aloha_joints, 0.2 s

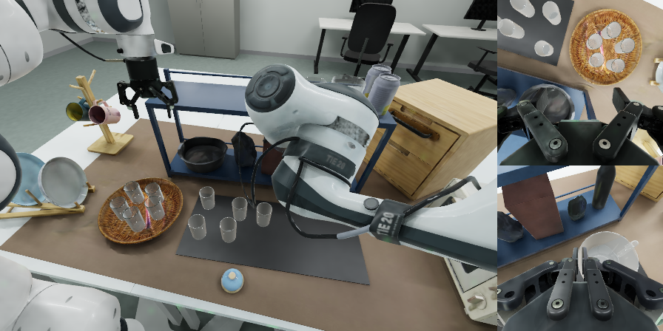R joints 32 -8 18 -116 -38 114 86, 443 -27 322, 60 -23 -77, -35 -94 2, 8. L joints 2 -5 -3 -96 -1 81 -19, 481 407 349, -16 -3 -99, -35 94 3, 88. Camera -36 26 700, 72 13 -68, 19 -98 2
[0.035, -0.084, -0.050, -1.668, -0.011, 1.413, -0.332, 1.00, 0.566, -0.145, 0.315, -2.018, -0.669, 1.997, 1.506, 0.09]

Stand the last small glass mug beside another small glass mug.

[0.035, -0.084, -0.050, -1.668, -0.011, 1.413, -0.332, 1.00, 0.570, -0.105, 0.304, -1.942, -0.641, 2.112, 1.311, 0.00]
